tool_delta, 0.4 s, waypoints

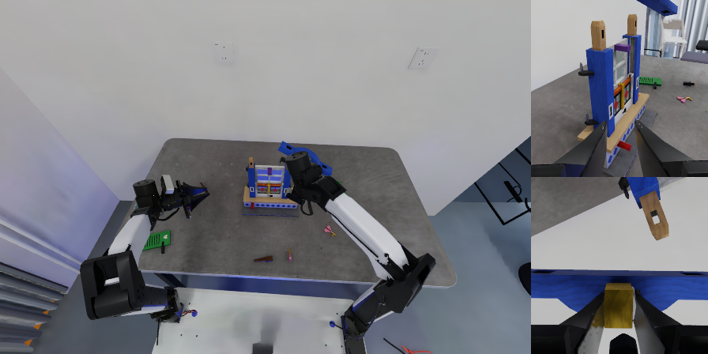R 142 540 510, 17 45 88, -89 -32 34, 20. L -209 647 460, 89 14 44, 44 -1 -90, 22. Camera 890, 1 77 64, 100 -1 0

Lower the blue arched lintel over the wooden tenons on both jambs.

R543601506481482457480 L500500500500500500501
